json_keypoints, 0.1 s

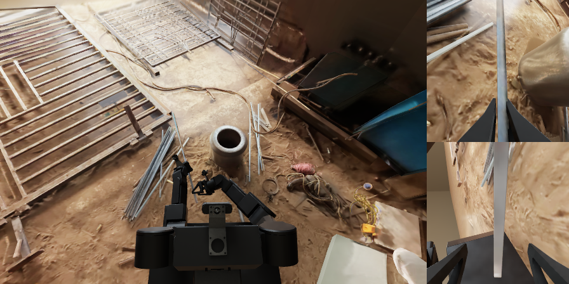R 381 89 180, -22 85 -47, 20 -43 -88, 70. L 572 154 183, 77 -15 -62, 20 -86 46, 10. Camera -144 29 1457, 57 -3 -82, -4 -100 2
{"right": {"points": [407.8, -13.7, 236.5, 372.0, 108.1, 219.4, 389.9, 69.2, 140.5]}, "left": {"points": [479.6, 172.1, 257.9, 574.9, 140.5, 190.5, 568.8, 166.8, 176.4]}}

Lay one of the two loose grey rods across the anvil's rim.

{"right": {"points": [400.0, -0.2, 228.6, 361.9, 121.1, 211.8, 380.5, 82.3, 132.4]}, "left": {"points": [483.1, 175.9, 270.6, 580.6, 150.4, 204.7, 576.8, 167.7, 195.4]}}
